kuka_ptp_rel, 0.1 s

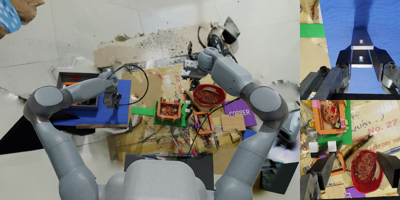R joints 38 64 -101 66 48 -25 -55, 583 -183 331, 0 9 -100, 100 -5 0, 64. L joints -31 -55 105 -79 29 -36 35, 493 241 219, -1 0 -100, 2 100 0, 26. Camera 71 31 1518, 33 1 -95, 6 -100 1

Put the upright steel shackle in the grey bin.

R: GRIP(62.7)
L: PTP_REL {A1 -1.04, A2 0.38, A3 -0.02, A4 -0.83, A5 -0.71, A6 -0.38, A7 0.78}
L: GRIP(0.0)
